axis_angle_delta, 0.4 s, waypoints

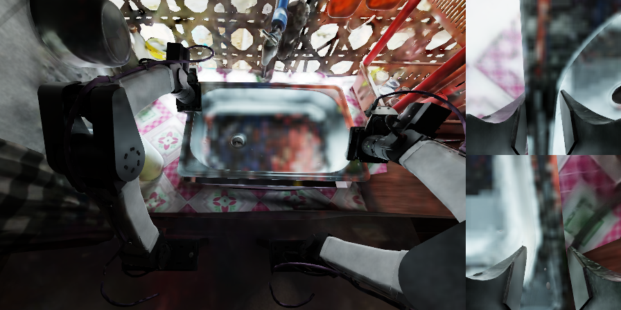R 297 -402 73, 55 -25 -80, -17 -97 18, 48. L 484 156 55, 48 -5 -88, -2 -100 5, 33. Camera 56 7 558, 43 0 -90, 1 -100 1

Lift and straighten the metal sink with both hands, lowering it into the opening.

right position: 0.4 -0.4 -3.5; rotation: -0.55 -0.35 -0.76 0.4; gripper: 0.7
left position: 0.6 -0.5 -3.7; rotation: -0.93 0.20 0.31 0.3; gripper: 0.0
